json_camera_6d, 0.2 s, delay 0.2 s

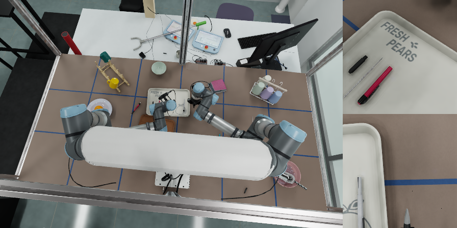R 195 -82 1705, 0 35 94, 99 10 -4, 10. L -32 -76 1708, -10 -5 99, 83 -56 6, 20. Camera 1650, 1 -35 -94
{"right": {"position": [0.195, -0.082, 1.705], "rotation": [0.103, -0.931, 0.350, 0.995, 0.096, -0.036], "gripper": 0.010}, "left": {"position": [-0.032, -0.076, 1.708], "rotation": [-0.553, -0.828, -0.096, 0.827, -0.560, 0.062], "gripper": 0.020}}

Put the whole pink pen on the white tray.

{"right": {"position": [0.173, -0.082, 1.709], "rotation": [0.101, -0.931, 0.350, 0.995, 0.095, -0.035], "gripper": 0.000}, "left": {"position": [-0.067, -0.071, 1.704], "rotation": [-0.677, -0.732, -0.070, 0.726, -0.681, 0.097], "gripper": 0.020}}
